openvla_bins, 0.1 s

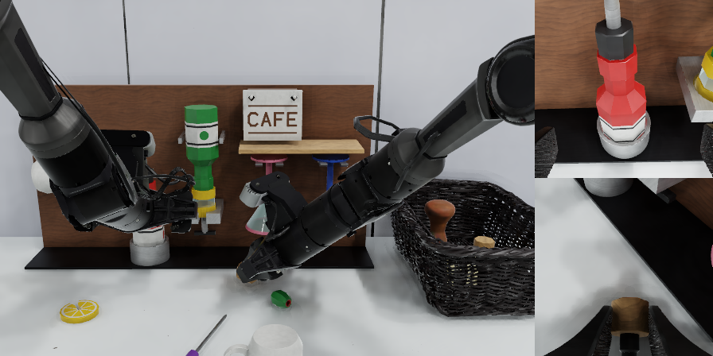R -21 125 757, -62 50 60, 57 -22 79, 25. L -171 50 754, -1 18 98, 100 3 1, 97. Camera 355, 0 -96 -28

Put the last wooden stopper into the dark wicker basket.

134 121 122 122 130 130 36 132 125 125 125 137 137 255
